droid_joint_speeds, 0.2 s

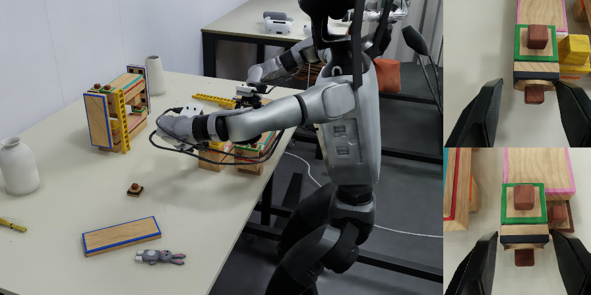R joints -72 -70 87 18 56 -13 53, 281 -122 48, 5 75 -66, 100 -7 0, 41. L joints -84 56 -87 39 -59 -10 -71, 326 93 83, -4 -76 -65, -100 4 2, 41. Camera -87 1000 638, 31 -81 -49, -93 -36 0

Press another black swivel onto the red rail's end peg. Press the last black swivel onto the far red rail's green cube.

[-0.16, -0.50, -0.04, -0.46, 0.17, 0.31, -0.06, 0.49, -0.14, 0.36, 0.05, -0.30, -0.10, 0.23, 0.03, 0.50]
